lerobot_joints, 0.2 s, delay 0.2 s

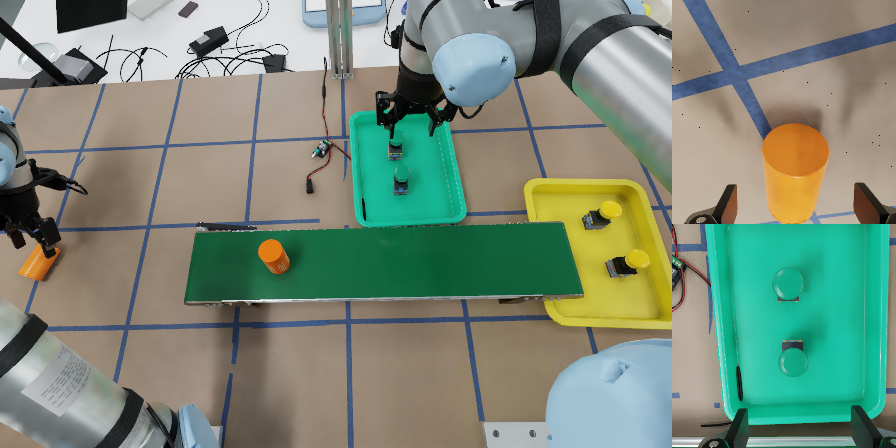R joints 100 -66 78 -103 -89 10, 630 -131 220, 0 0 -100, 1 -100 0, 71. L joints -55 -127 -87 -79 118 47, 475 708 48, -54 18 -82, -31 -95 0, 82. Camera 184 -18 792, 41 5 -91, -1 -100 -6
{"right_j1.pos": 99.8, "right_j2.pos": -66.3, "right_j3.pos": 77.8, "right_j4.pos": -102.5, "right_j5.pos": -89.4, "right_j6.pos": 10.3, "right_grip.pos": 80, "left_j1.pos": -54.9, "left_j2.pos": -127.2, "left_j3.pos": -86.7, "left_j4.pos": -79.0, "left_j5.pos": 117.7, "left_j6.pos": 47.4, "left_grip.pos": 92}

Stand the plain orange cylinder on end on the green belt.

{"right_j1.pos": 99.8, "right_j2.pos": -66.3, "right_j3.pos": 77.8, "right_j4.pos": -102.5, "right_j5.pos": -89.4, "right_j6.pos": 10.3, "right_grip.pos": 80, "left_j1.pos": -54.4, "left_j2.pos": -127.4, "left_j3.pos": -88.5, "left_j4.pos": -76.8, "left_j5.pos": 118.0, "left_j6.pos": 48.0, "left_grip.pos": 93}
